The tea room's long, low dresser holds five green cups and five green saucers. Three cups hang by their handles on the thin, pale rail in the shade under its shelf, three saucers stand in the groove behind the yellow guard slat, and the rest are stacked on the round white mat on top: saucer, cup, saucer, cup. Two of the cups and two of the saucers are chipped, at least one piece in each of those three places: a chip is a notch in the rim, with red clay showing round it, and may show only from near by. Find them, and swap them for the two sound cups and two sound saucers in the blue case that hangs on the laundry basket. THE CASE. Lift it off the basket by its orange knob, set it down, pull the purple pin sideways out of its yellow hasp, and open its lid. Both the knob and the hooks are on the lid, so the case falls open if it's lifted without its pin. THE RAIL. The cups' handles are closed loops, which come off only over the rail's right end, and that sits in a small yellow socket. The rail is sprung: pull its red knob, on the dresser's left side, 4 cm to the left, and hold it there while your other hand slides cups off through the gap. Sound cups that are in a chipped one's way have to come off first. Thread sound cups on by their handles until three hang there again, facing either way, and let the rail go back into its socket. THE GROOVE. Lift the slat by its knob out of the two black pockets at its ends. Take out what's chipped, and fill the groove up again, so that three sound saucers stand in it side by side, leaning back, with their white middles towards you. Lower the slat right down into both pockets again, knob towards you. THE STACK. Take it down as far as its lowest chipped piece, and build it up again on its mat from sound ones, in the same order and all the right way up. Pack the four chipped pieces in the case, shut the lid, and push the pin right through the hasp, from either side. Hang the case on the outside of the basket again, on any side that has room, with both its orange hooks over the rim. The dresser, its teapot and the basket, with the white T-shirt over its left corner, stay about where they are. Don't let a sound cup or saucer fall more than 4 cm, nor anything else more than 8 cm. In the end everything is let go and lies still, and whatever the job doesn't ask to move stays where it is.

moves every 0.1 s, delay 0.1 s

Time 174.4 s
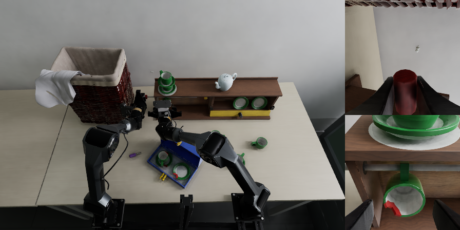C557 R489719410501540591600502498064 L458713423505530595502405530023

R501507513504499499500 L488500500500497501490
R500507515 L487500500500496500490
R499504515 L488500500500496500490
R498503515 L487500500500497501490
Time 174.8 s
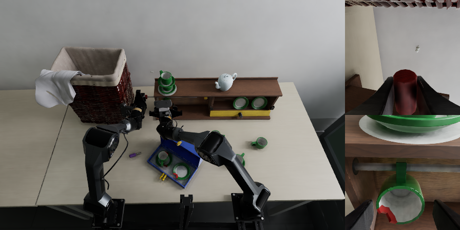C557 R490722414502538593600500497064 L458713423505530595502405530023

R497503514 L488500500500497501490
R496503513 L487500500500496500490
R495502508 L487500500500496500490
R495500504 L488500500500497501490
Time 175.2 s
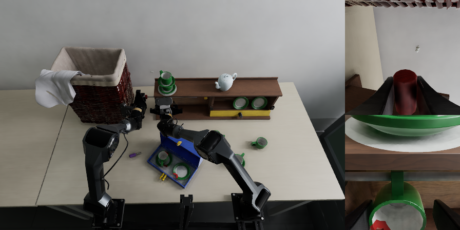C557 R490723419503537593600502496064 L458713423505530595502405530023

R495499501500498500492 L488500500500497501490
R495499500500498500492 L488500500500497500490
R495500500500498500485 L488500500500496500490
R496500499500498500485 L487500500500496500490
